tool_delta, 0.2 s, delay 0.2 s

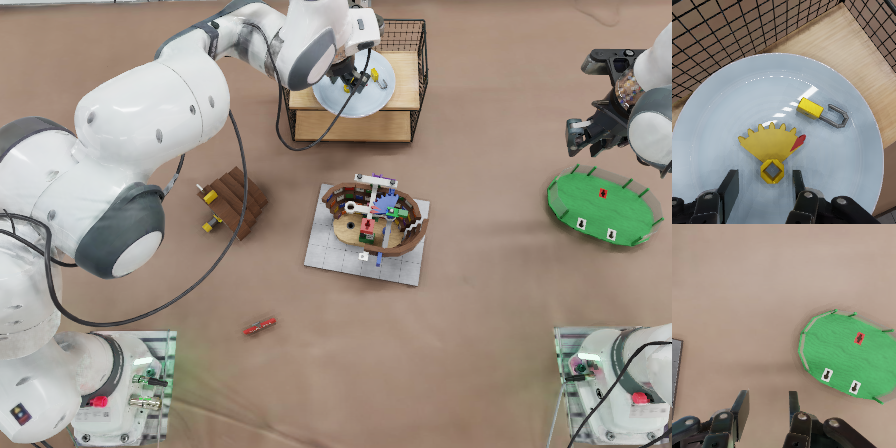R 433 784 405, 1 100 1, 100 -1 1, 34. L -7 874 620, 12 97 20, 84 1 -55, 43. Camera 1065, -3 95 32, 100 3 0

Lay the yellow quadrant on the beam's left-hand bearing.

R500500500500500500501 L513502508499501499501
